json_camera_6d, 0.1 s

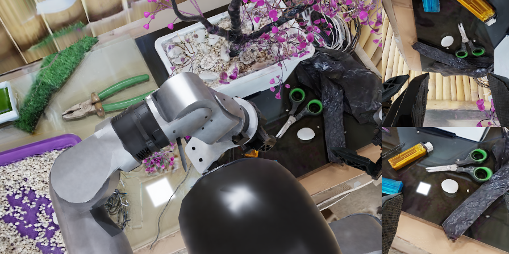R 262 10 719, -60 -27 75, 70 -64 33, 82. L 103 6 682, 47 11 87, -52 -77 37, 49. Camera 761, 0 -43 -90
{"right": {"position": [0.262, 0.010, 0.719], "rotation": [-0.390, -0.725, -0.568, 0.697, -0.635, 0.333], "gripper": 0.082}, "left": {"position": [0.103, 0.006, 0.682], "rotation": [-0.711, 0.632, 0.308, -0.521, -0.767, 0.374], "gripper": 0.049}}

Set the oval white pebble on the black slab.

{"done": true}
